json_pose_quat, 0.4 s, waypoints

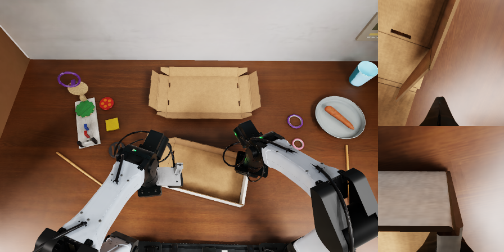R 262 -132 27, -1 -1 -100, -24 -97 1, 9. L 198 184 87, -2 2 -100, -99 -14 2, 0. Camera 42 55 868, 42 2 -91, 2 -100 -1
{"right": {"position": [0.262, -0.132, 0.027], "rotation": [0.004, 0.993, -0.119, -0.005], "gripper": 0.009}, "left": {"position": [0.198, 0.184, 0.087], "rotation": [0.002, -0.754, 0.657, 0.016], "gripper": 0.000}}

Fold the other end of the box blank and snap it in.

{"right": {"position": [0.263, -0.132, 0.028], "rotation": [0.006, 0.993, -0.121, -0.001], "gripper": 0.001}, "left": {"position": [0.199, 0.197, 0.096], "rotation": [0.004, -0.758, 0.653, 0.007]}}
